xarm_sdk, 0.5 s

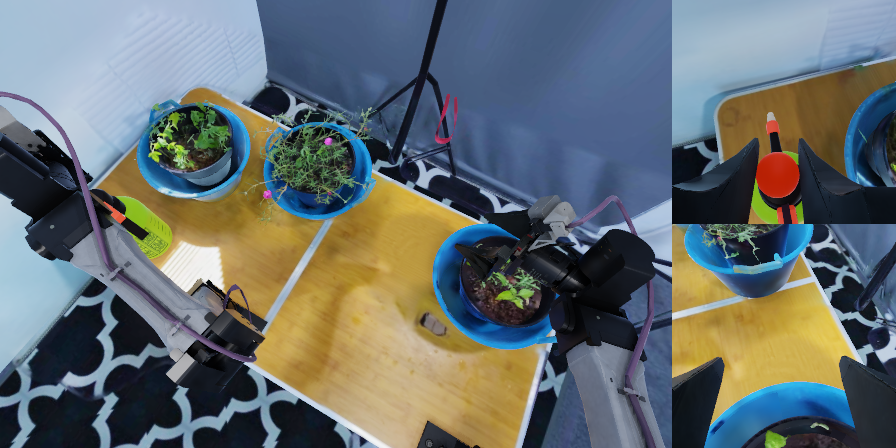R 357 -97 252, 30 94 -18, 95 -30 -2, 87. L 63 599 323, 25 92 -30, 96 -27 -2, 30. Camera 31 16 806, 35 20 -92, 49 -87 0
right.set_servo_cartesian([356.5, -97.2, 252.2, -174.4, -79.5, 66.8])
right.set_gripper_position(849)
left.set_servo_cartesian([62.9, 598.9, 322.7, -175.8, -72.6, 70.4])
left.set_gripper_position(290)

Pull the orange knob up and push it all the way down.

right.set_servo_cartesian([356.4, -97.2, 251.9, -174.2, -79.4, 66.6])
right.set_gripper_position(846)
left.set_servo_cartesian([62.7, 600.3, 417.1, -179.6, -73.6, 74.7])
left.set_gripper_position(0)
